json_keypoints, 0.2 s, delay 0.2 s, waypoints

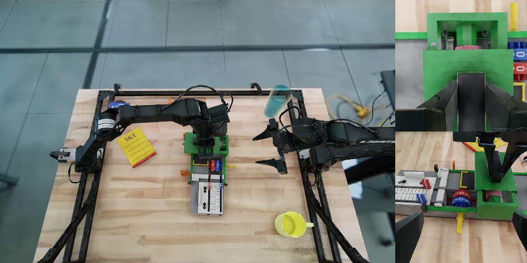R 5 -197 194, -1 85 -53, 100 2 0, 81. L 72 -36 116, -2 -30 -95, -100 5 0, 22. Camera -262 10 937, 42 0 -91, 0 -100 -1
{"right": {"points": [6.7, -298.6, 257.4, -45.4, -197.5, 194.1, 55.3, -195.8, 194.2]}, "left": {"points": [74.2, 0.2, 230.1, 51.2, -34.9, 115.8, 93.1, -37.0, 115.7]}}

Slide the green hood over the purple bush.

{"right": {"points": [7.0, -298.7, 256.9, -44.9, -197.6, 193.6, 55.8, -195.9, 193.9]}, "left": {"points": [72.7, -11.6, 230.1, 61.8, -48.2, 115.9, 81.8, -49.1, 116.0]}}
